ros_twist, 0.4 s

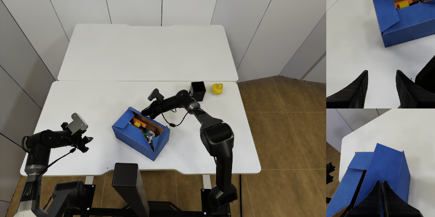R 361 41 169, -4 84 -54, 90 -21 -40, 0. L 200 262 231, 49 -27 -83, -67 -72 -16, 39. Camera -144 -48 997, 54 0 -84, 4 -100 3

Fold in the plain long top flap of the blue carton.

right_twist: {linear: {x: -0.027, y: 0.011, z: -0.085}, angular: {x: -0.05, y: -0.06, z: -0.07}}
right_gripper: {position: 0.000}
left_twist: {linear: {x: 0.000, y: 0.000, z: 0.000}, angular: {x: 0.00, y: 0.00, z: 0.00}}
left_gripper: {position: 0.040}
